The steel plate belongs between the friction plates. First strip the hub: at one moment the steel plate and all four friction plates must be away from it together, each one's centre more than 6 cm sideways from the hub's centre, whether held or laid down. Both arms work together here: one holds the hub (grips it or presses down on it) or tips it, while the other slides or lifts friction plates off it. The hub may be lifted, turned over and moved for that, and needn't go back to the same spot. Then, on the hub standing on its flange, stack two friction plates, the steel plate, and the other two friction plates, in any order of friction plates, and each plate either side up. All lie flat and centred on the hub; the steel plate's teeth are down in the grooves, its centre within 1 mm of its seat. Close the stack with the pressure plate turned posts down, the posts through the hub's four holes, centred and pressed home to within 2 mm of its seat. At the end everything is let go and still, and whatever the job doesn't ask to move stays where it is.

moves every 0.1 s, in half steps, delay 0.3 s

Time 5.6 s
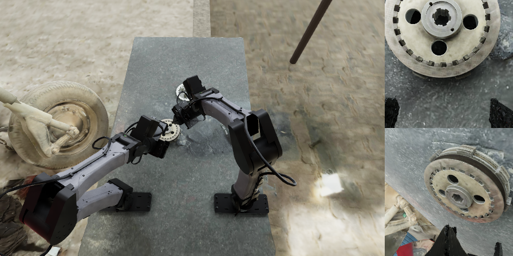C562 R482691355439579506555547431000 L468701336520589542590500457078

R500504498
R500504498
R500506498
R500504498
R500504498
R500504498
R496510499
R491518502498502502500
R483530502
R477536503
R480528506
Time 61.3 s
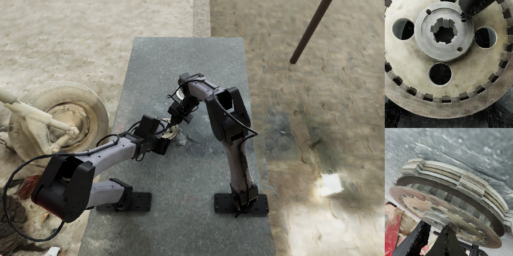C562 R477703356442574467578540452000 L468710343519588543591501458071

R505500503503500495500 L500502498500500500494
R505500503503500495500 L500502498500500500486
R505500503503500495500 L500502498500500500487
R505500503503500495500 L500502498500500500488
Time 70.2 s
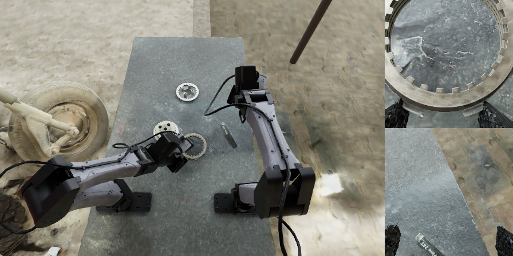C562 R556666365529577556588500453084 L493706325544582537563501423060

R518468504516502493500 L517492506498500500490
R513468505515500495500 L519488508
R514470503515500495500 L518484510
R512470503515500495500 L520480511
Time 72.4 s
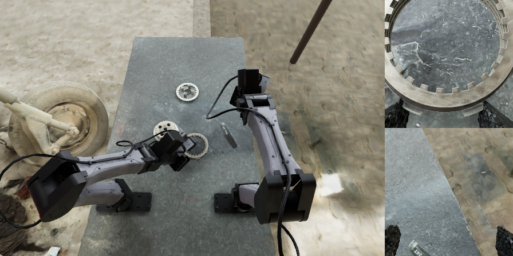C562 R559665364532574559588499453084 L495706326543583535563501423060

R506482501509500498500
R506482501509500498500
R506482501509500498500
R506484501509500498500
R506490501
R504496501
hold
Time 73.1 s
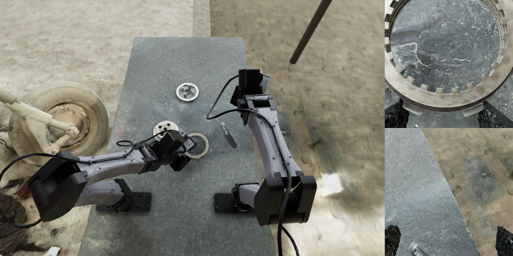C562 R559664364532573560588500453084 L495706326543583535563501423060

hold
L498504498497500503490
L498508498497502505490
L497514495494502509490
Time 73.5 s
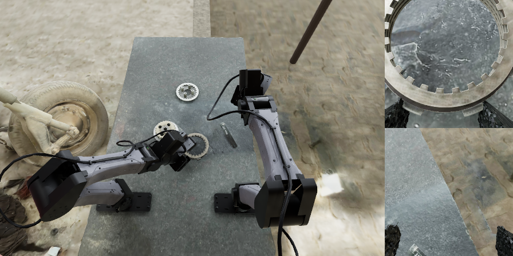C562 R559662364533571562588500453084 L495706326543583535563500423060

L491520492491500512490
L491518492492500510490
L491516494492500510490
L491514496494500509490
L493514496494500509490
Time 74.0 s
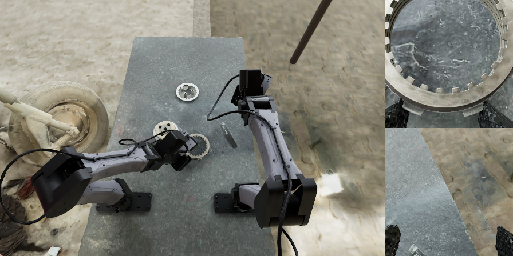C562 R560663364533571562588500453084 L496707326540585533563500422060

L493514496494500507490
L491518494494500507490
L489520494
L488522491
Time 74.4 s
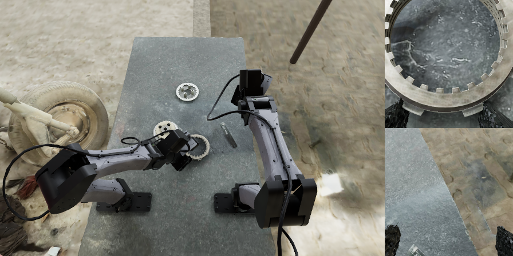C562 R560662364533571562588500453084 L496709326538587531563500422060

L488522491
L500500500500500500490
L500500500
hold
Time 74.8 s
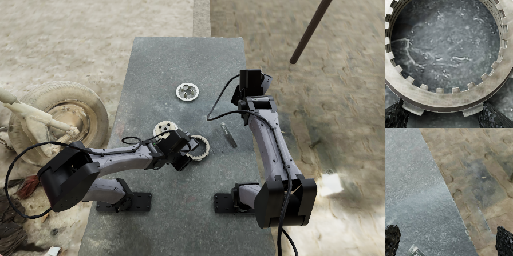C562 R560662364533571562588500453084 L496710326537588530563500422060

hold
L498502498
L497502497
L497504497500500502514
L496502499
L496504499
L495506497500500502491
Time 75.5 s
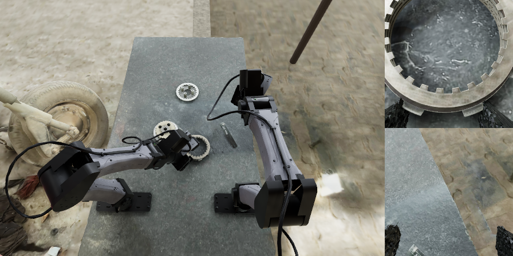C562 R560662364533571562588500453084 L496709326538587531563500422060

L493508496
L493508496498500502504
L493508496498500502517
L493508496498500502514
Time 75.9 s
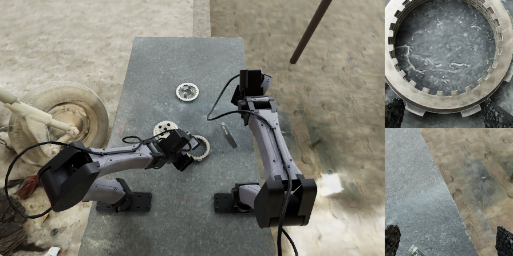C562 R560662364533571562588500453084 L497709326538587531563500422066

L493508496498500502509
L491508496498500502505
L491508496
L493508496
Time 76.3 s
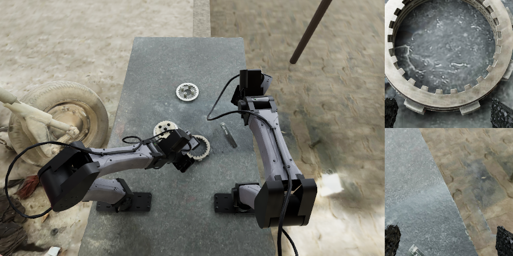C562 R560662364533571562588500453084 L497709326538587531563500422081

L493508494
L493508494
L493508496
L491508496
L493508496
L493508496
L493508496
L493508496
L493508494
L493508496
L493508496
L491508496
L493508496
L493508496
L493508496
L493508494
L493508496
L493508494
L493508496
L493508494
L493508494
L493508494
L493508496
R506500499500502500500 L491490496500498502500
R511500498500504500500 L493472496502498498500
R521500496500508500500 L496458499500494498500
R528500494500510500500 L502448502498490498500
R534500493500512500500 L505468505489478504494
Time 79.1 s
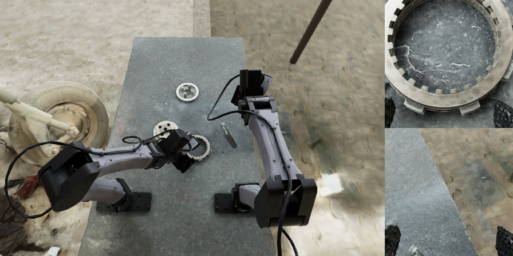C562 R560662364533571562588500452084 L497709326538587531563500422084

R536500493500512500500 L502496502481468512494
R528502494498510500500 L500512502474460515493
R522500494498508500500 L496520501472454516500
R511500498 L495512505475450513494
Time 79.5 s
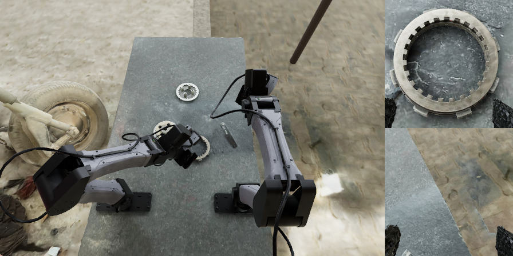C562 R565662364537571560585500447084 L500701329540585534567498426081

R506500499 L499506506477448513495
L499504506477446513493
L497506505475446513500
L493508505474446515494
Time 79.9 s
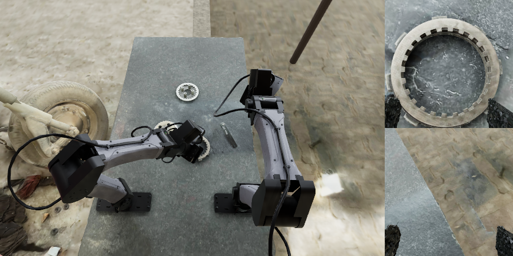C562 R568662363539571558583500444084 L503702331531590531581492441073

L491510502474446515500
L489510502472446514494
L488510499468446514500
L488510499468446516494
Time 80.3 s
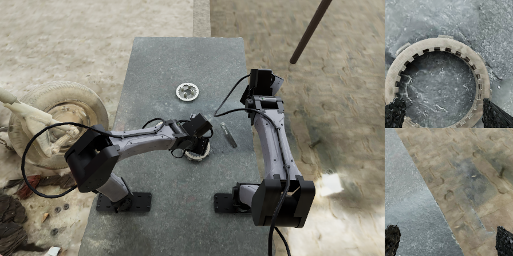C562 R569662363539571558583500444084 L508700335523593528592488464065

L490510498468446516500
L487510495466446515494
L483512494466446515500
L483510494466446517494
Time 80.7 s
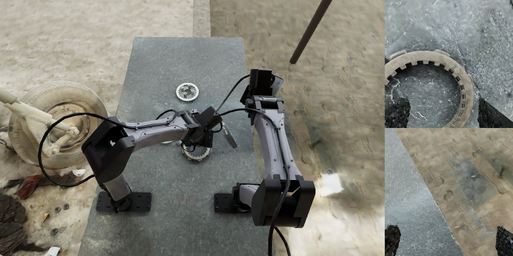C562 R569662363540571558583500444084 L513699338517596524598485489058

L483510492466446517500
L480510488463446519494
L474512480463444521500
L475514482465446519500
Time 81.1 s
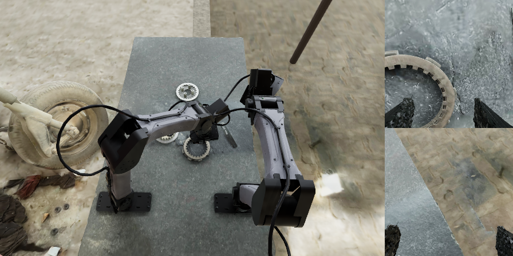C562 R569663363540571558583500444084 L517699342512598517598485515051

L479516485470450518500
L475516482476464517500
L471524482480472516500
L466530478483476515500
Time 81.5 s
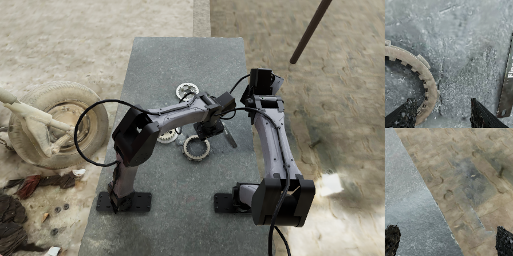C562 R569662363540571558583500444084 L520699344508599509591489539047

L468534479485480513500
L467532481487484514500
L464534478486486515500
L460538475484488517500
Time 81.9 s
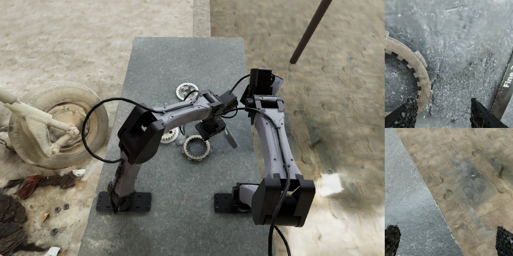C562 R569662363540571558583500444084 L521699345507600506586490550047

L457542472484488517500
L457540472484490517500
L460538475484490517500
L465534480487490514500
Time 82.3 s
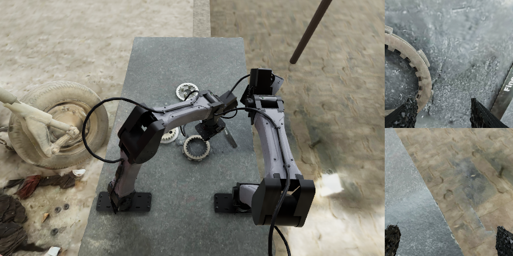C562 R569662363540571558583500444084 L521700345507600506582491556047

L465532480487492514500
L465530480487494514500
L465528480487494514500
L467528481487496514500
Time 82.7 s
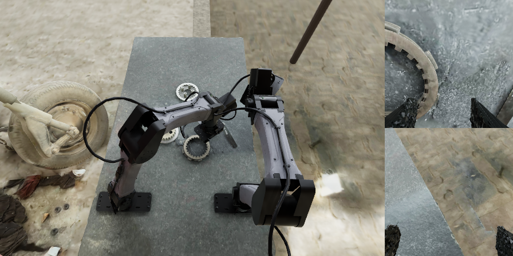C562 R569662363540571558583500444084 L520702344505600504581493559047

L467528481487496514500
L467528481487496514500
L467528481487496514500
L467528481487496514500
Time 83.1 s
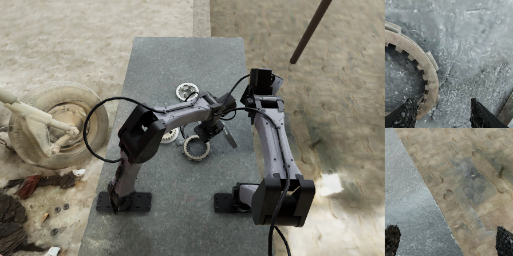C562 R569662363540571558583500444084 L520702344505600504580493560047

L467528481487496514500
L467528481487496514500
L469524483489498514500
L475514484491498512500
L481504486494500509500
L485500486494500507500
L485500486494500507500
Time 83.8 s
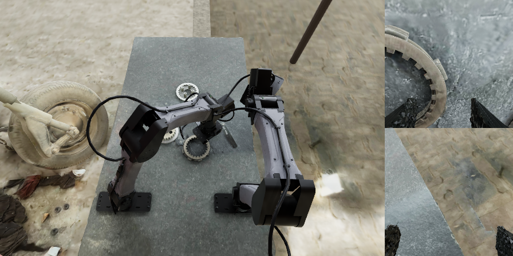C562 R569662363540571558583500444084 L518705343502600502579497561047

L485500486494500507500
L485500486494500507500
L485500486494500507500
L484500488494502507500
L486500489497502505500
L491500492
L493500494
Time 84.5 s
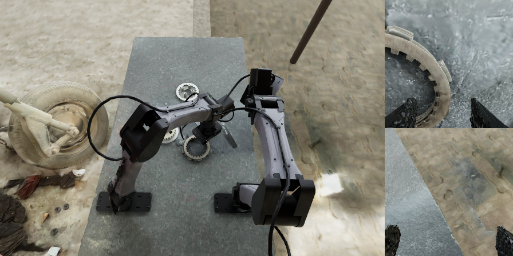C562 R569662363540571558583500444084 L517705343501600501579499562047

L495498497
L497498495
L497498495
L497504497
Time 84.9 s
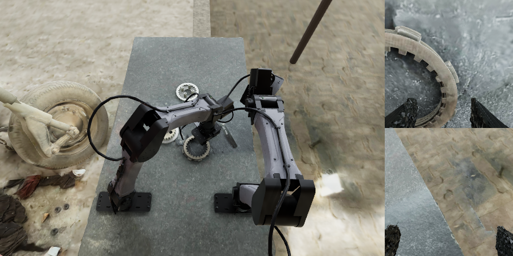C562 R569662363540571558583500444084 L516706342500600500579500562047

L497510497500500502500
L497512497
L498514498
L500514500
L505512503501500496500
L511510506503500495500
L513510507504500493500
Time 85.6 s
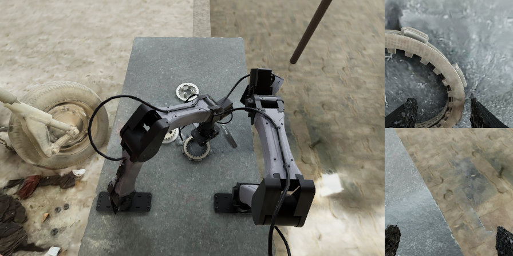C562 R569662363540571558583500444084 L515707341498600498579503562047

L511510506503502495500
L511506506503502495500
L512504509503502495500
L512502509503502495500
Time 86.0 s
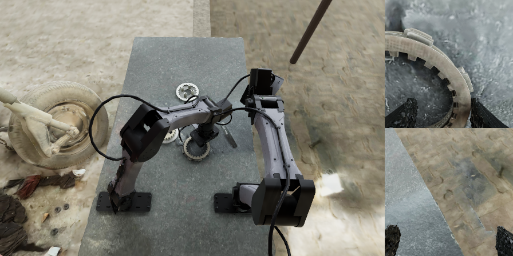C562 R569662363540571558583500444084 L514709340498600498579503562047

L510502508505502495500
L510502508505502495500
L510502508505502495500
L512500509503502495500
L512500509503502495500
L512500509503502495500
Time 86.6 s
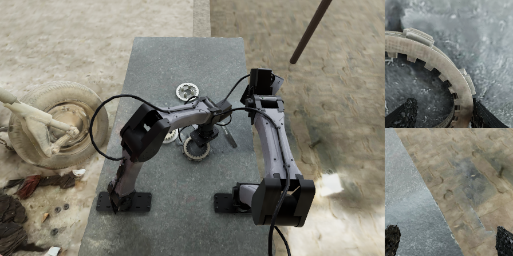C562 R569662363540571558583500444084 L514709340498600497579503562047

L510500508505502495500
L510500510505502495500
L510500510505502495500
L512498509503502495500
L510498508503502495500
L510498508503502495500
L510498508505502495500
L510498510505502495500
L510498510505502495500
L510498508503502495500
L510498508503502495500
L510498508503502495500
L510498510505502495500
L510498510505502495500
L510498508
L509498508
L509498506
L509498506503502497494
L509498506503502497494
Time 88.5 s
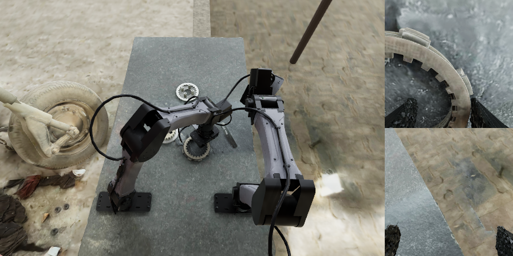C562 R569662363540571558583500444084 L515709340499600498579502562047

L509498506503502497490
L509498506503502497493
L509498506503502497491
L507498506503500497495
L507498506502500498494
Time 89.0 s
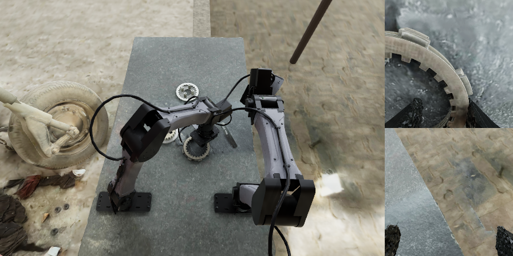C562 R569662363540571558583500444084 L515709341499600498579502562037

L505498505
L503498503
L505498503
L505498503
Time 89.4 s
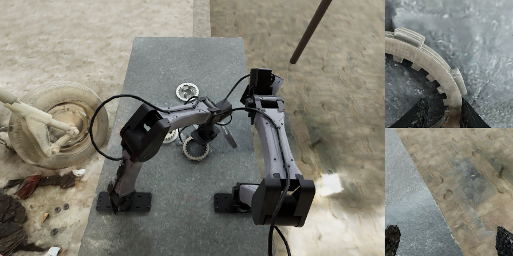C562 R569662363540571558583500444084 L515709341499600499579501562028

L505498503
L505498503
L505498503
L505498503
L505498503
L505498503
L503498503
L504498501
L502496500
L504494501
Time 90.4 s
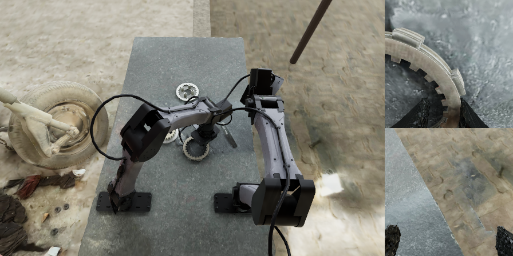C562 R569662363540571558583500444084 L515710341499600498579502562027

L504494501
L504494501
L502494500
L502494500
L502494500
L502494500
L502496500
L502496500
L502496500
L502496500
L502496500
L502496500
L502496500500500498505
L502496502500500498505
L502496502500500498510
L502496500500500498507
L500476492500504500500
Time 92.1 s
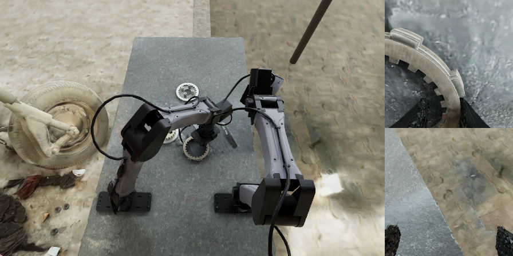C562 R569662363540571558583500444084 L515710341499600498579502562030

L495456485500506502500
L482454480503514507505
L462456475504520511505
L463462474511534506507
